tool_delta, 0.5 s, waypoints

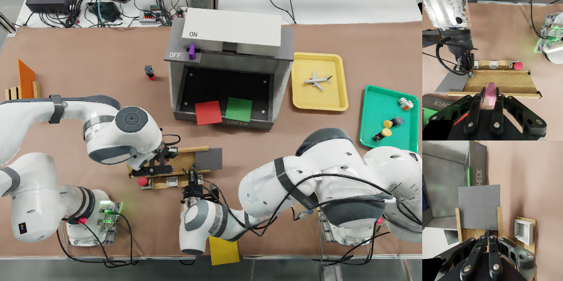R -86 956 233, -7 47 88, 3 88 -47, 2. L -188 834 239, 2 100 1, -100 2 -9, 26. Camera 1042, -1 94 35, 100 1 0

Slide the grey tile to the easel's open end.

R498499497500500499501 L505504511498502500474
